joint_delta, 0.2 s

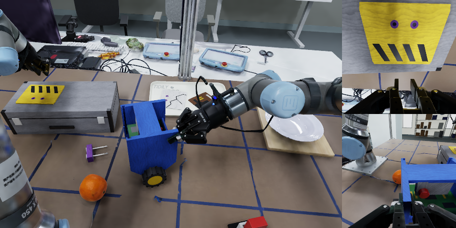R joints 96 -75 114 -103 -31 -119, 406 35 179, -31 83 -46, 94 35 -1, 13. L joints -60 -112 -100 -30 77 203, 704 566 175, 50 5 -86, -10 100 0, 26. Camera -30 24 642, 76 3 -65, 7 -100 4

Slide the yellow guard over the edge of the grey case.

R500500500500500500487 L497485500515501498539
